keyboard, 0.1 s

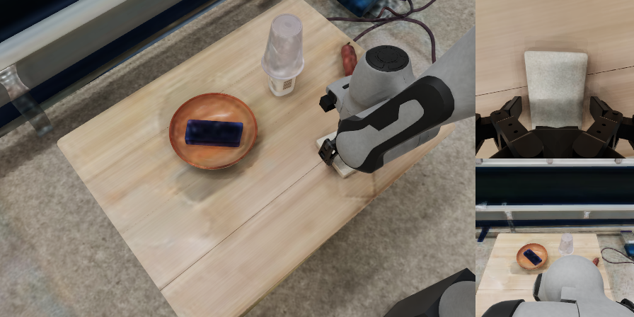R 236 867 467, -1 100 -1, 88 1 47, 85. Camera 890, -1 89 46, 100 2 0

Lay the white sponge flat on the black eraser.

-
